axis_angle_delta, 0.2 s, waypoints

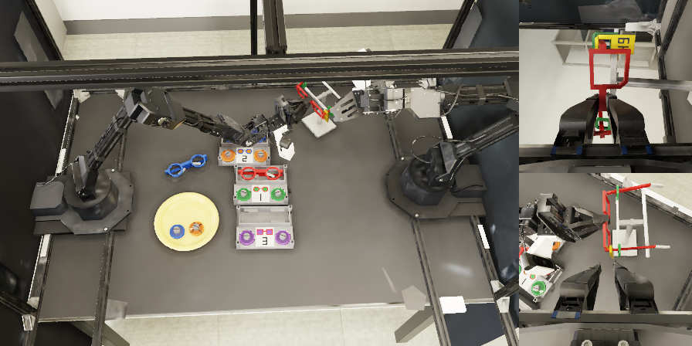R 134 -212 244, 57 35 -74, 51 -86 -1, 16. L 223 -147 152, 44 -89 16, 9 -14 -99, 7. Camera -628 38 1175, 52 -3 -86, -5 -100 0

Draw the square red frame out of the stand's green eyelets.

right position: 0.0 0.0 0.0; rotation: 0.80 -0.58 -0.16 0.1; gripper: 1.6
left position: -1.1 0.9 0.1; rotation: -0.73 0.03 -0.69 0.6; gripper: 0.0
